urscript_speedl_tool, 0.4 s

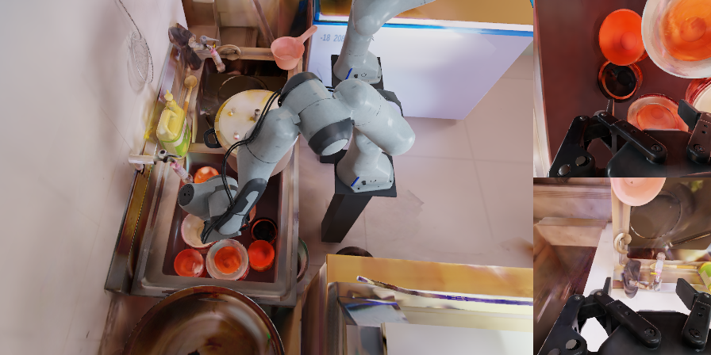R 47 817 1256, -46 89 5, -5 3 -100, 87. L -101 1245 435, 39 92 4, -92 39 -10, 88. Camera 1211, 1 89 46, 100 -1 0

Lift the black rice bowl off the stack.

speedl(in_tool([0.000, 0.000, 0.000, 0.00, 0.00, 0.00]), a=5) # right
rq_move(1) # right
speedl(in_tool([-0.020, -0.001, 0.131, 0.00, 0.00, 0.00]), a=5) # left
rq_move(121) # left
